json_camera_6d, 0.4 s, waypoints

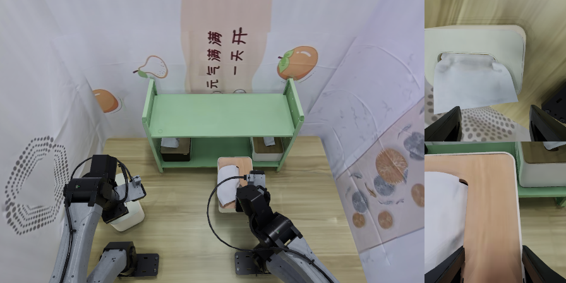R 119 157 837, -5 -34 94, 100 0 5, 48. L -305 199 783, -14 37 92, 48 84 -26, 59. Camera 951, 1 -57 -82
{"right": {"position": [0.119, 0.157, 0.837], "rotation": [0.023, -0.939, -0.343, 0.999, 0.005, 0.054], "gripper": 0.048}, "left": {"position": [-0.305, 0.199, 0.783], "rotation": [0.866, -0.404, 0.296, 0.480, 0.838, -0.259], "gripper": 0.059}}

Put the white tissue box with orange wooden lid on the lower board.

{"right": {"position": [0.121, 0.155, 0.836], "rotation": [0.029, -0.935, -0.352, 0.998, 0.011, 0.054], "gripper": 0.006}, "left": {"position": [-0.305, 0.199, 0.783], "rotation": [0.866, -0.403, 0.296, 0.479, 0.839, -0.259], "gripper": 0.059}}
